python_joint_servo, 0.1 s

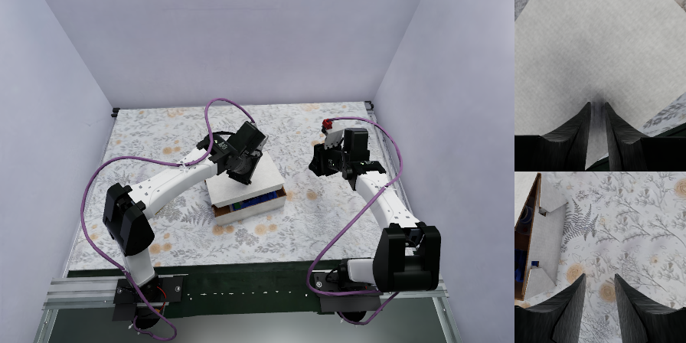R joints 1 77 52 -18 -26 -7, 351 -228 147, 66 44 -61, 42 -89 -19, 29. L joints -48 106 99 -56 -7 -16, 296 0 159, 40 -24 -89, -49 -87 2, 14. Camera -144 -28 913, 53 -1 -85, -3 -100 -1
right.servo_j([0.014, 1.345, 0.913, -0.313, -0.452, -0.125])
right.gripper.move(0.029)
left.servo_j([-0.831, 1.858, 1.720, -0.972, -0.130, -0.286])
left.gripper.move(0.014)

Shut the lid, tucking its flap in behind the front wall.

right.servo_j([0.014, 1.345, 0.913, -0.313, -0.450, -0.125])
right.gripper.move(0.030)
left.servo_j([-0.847, 1.860, 1.599, -0.937, -0.139, -0.354])
